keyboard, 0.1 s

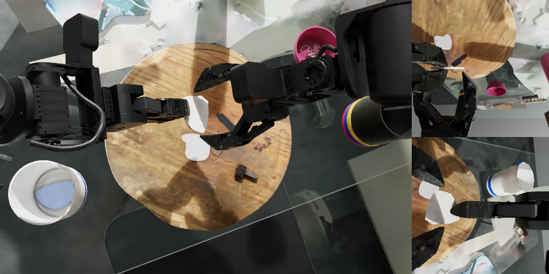R 94 732 132, -63 77 -9, -14 0 99, 77. L 70 715 133, 75 65 11, 64 -76 9, 4. Camera 867, 15 98 12, 99 -15 0

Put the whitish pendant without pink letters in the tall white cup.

R> d2 r3 L> a1 r3 s1 x4
